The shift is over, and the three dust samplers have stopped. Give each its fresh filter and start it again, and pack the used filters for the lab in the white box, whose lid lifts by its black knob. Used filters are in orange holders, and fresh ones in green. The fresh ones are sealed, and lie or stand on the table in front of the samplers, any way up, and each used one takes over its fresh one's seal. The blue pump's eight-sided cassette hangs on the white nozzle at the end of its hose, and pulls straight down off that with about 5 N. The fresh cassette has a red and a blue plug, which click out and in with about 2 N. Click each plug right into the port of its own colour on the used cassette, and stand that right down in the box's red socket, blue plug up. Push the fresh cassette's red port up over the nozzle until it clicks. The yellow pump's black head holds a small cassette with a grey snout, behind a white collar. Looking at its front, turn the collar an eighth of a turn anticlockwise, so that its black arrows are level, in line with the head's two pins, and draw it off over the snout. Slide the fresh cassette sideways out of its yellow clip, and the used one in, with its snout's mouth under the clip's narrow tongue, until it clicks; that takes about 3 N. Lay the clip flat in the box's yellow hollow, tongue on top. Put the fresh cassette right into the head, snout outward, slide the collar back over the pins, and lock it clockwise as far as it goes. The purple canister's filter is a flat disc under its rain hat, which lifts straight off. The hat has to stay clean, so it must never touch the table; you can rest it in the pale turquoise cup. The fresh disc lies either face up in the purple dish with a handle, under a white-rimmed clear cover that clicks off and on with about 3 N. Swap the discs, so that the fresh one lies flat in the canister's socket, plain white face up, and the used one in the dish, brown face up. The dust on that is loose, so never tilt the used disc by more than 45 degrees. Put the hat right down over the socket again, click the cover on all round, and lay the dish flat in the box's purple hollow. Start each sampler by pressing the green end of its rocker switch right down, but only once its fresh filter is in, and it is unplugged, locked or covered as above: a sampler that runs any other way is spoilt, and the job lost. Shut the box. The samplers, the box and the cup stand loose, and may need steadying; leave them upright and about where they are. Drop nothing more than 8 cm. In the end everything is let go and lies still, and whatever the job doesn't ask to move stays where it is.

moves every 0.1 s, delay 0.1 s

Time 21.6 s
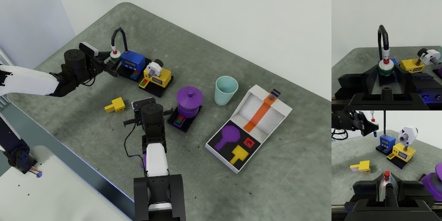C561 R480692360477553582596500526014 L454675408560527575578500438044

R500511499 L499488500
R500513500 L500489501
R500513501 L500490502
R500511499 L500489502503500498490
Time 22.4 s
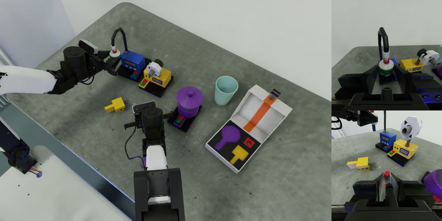C561 R479697360477552582596500526014 L454675408559531574578500438044

R501502499 L501490503503500498490
L501490502503500498490
L500491502503500498490
L501492502503500498490
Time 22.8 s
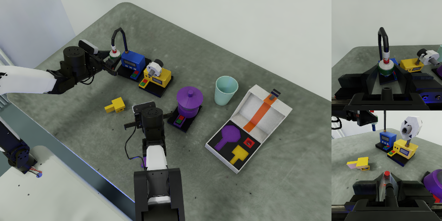C561 R479697360477552582596500526014 L454675408560531574578500437044

L501492502503500498490
L501492502
L501492502
hold
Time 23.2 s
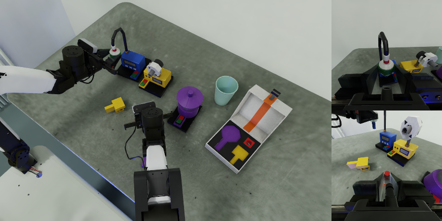C561 R479697360477552582596500526014 L454672408560527575578500437044

L500503500
L500503500
L500502500
L500502500
L500502500
L500502500
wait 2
R500496500 L500502500
R500490500 L500503500
R500484500 L500503500499500501516
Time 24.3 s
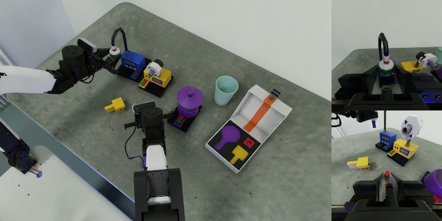C561 R479697360477553582596501526014 L454672408561527575578500437044

R500478502 L500503499499500501516
R500468504504500501490 L499509498497499502512
R500460506506500501490 L497525495493500505500
R500469506506500501490 L497528494492500506500
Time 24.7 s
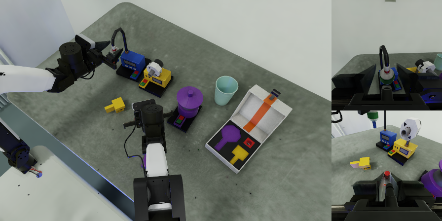C561 R480693359477556579596501526014 L455665410561519577578500438059

R499481505505500500490 L498524495493500506500
R499488505504500500490 L490512485495500504500
R500487506504500500490 L481501475497500502500
R499486506505500501490 L480505475502500498488
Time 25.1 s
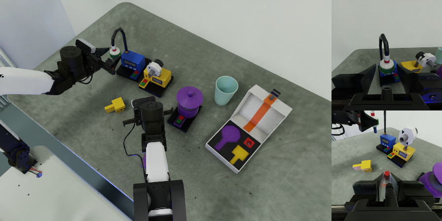C561 R480690359477556580596501526014 L452671406560527575578500438059

R499486506505500501490 L483518479505500496488
R500488505505500500490 L495527494507500495479
R500492503503500500490 L506522509509500493485
R500495502 L506509509507500495492
